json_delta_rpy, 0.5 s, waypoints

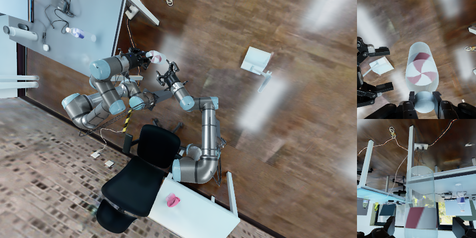R 386 255 1073, 28 88 -38, -95 30 0, 88. L 403 319 1160, 41 -11 -90, 27 96 0, 31. Camera 493 -72 1954, -36 7 -93, 49 -83 -25

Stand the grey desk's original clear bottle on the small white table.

{"right": {"position": {"x": 0.0, "y": 0.0, "z": -0.1}, "grip": 0.99}, "left": {"position": {"x": -4.8, "y": -8.5, "z": 1.1}, "rotation": {"roll": 0.0, "pitch": 0.0, "yaw": -1.5}, "grip": 0.00}}
